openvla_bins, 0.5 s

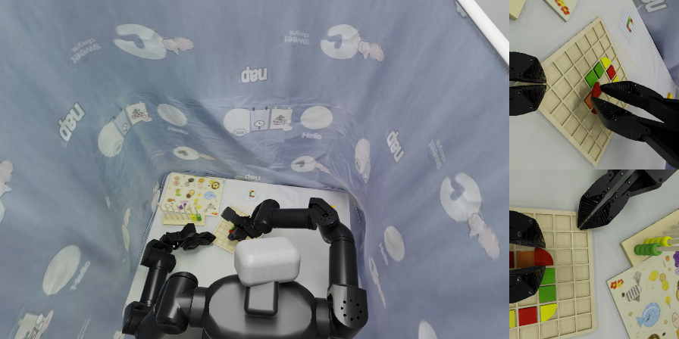R -109 307 1443, -40 28 87, 50 -73 46, 24. L -200 335 1462, 74 8 67, 35 81 -48, 0. Camera 1438, 1 -52 -85

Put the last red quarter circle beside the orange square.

128 131 136 130 126 122 0 128 128 128 128 128 128 0
